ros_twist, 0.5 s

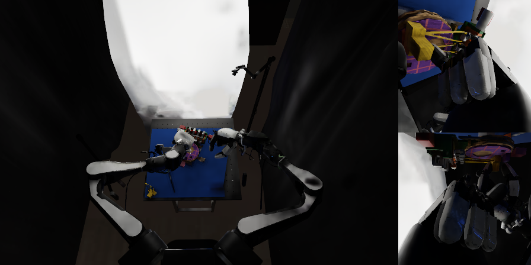R 396 -99 167, -54 82 -19, -84 -54 7, 27, tips 47 100 66, 49 47 72, 27 75 4, 40 74 -11, 54 71 -26. L 424 62 113, -12 -27 -96, 93 -37 -1, 29, tips 30 -103 72, 28 -50 74, 13 -73 13, 26 -76 -3, 41 -77 -14. Camera -139 -24 1206, 53 0 -85, 0 -100 0

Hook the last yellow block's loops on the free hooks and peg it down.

right_twist: {linear: {x: -0.091, y: -0.014, z: -0.017}, angular: {x: -0.15, y: -0.13, z: 0.16}}
right_gripper: {position: 0.039}
right_thumb: {thumb_x: 0.000, thumb_y: 0.005, thumb_z: 0.001}
right_index: {index_x: 0.000, index_y: -0.004, index_z: 0.001}
right_middle: {middle_x: 0.000, middle_y: 0.000, middle_z: 0.000}
right_ring: {ring_x: 0.000, ring_y: 0.000, ring_z: 0.000}
right_little: {little_x: 0.000, little_y: 0.000, little_z: 0.000}
left_twist: {linear: {x: 0.001, y: 0.000, z: 0.014}, angular: {x: 0.00, y: 0.00, z: 0.00}}
left_gripper: {position: 0.035}
left_thumb: {thumb_x: 0.000, thumb_y: 0.000, thumb_z: 0.000}
left_index: {index_x: 0.000, index_y: 0.000, index_z: 0.000}
left_middle: {middle_x: 0.000, middle_y: 0.000, middle_z: 0.000}
left_ring: {ring_x: 0.000, ring_y: 0.000, ring_z: 0.000}
left_little: {little_x: 0.000, little_y: 0.000, little_z: 0.000}
